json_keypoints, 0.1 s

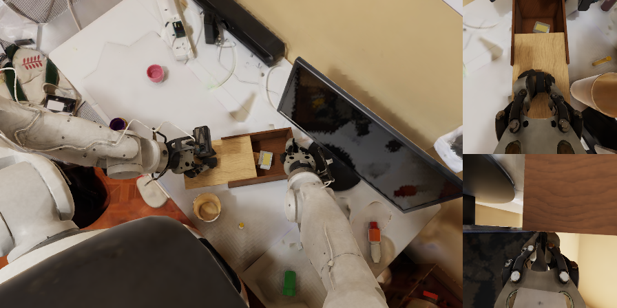R 517 127 83, 46 60 -66, -81 58 -4, 0. L 306 231 90, 67 -38 -64, -49 -87 0, 17. Camera 200 -2 1041, 17 22 -96, 79 -61 0
{"right": {"points": [461.5, 55.2, 161.8, 524.9, 121.1, 83.5, 508.6, 132.7, 82.6]}, "left": {"points": [225.0, 276.1, 166.2, 296.9, 214.7, 90.0, 315.1, 247.4, 89.9]}}

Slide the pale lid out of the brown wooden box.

{"right": {"points": [457.2, 54.2, 156.8, 519.1, 119.3, 76.6, 502.7, 130.8, 75.9]}, "left": {"points": [212.3, 282.2, 165.7, 285.5, 223.9, 89.1, 300.2, 250.1, 89.0]}}
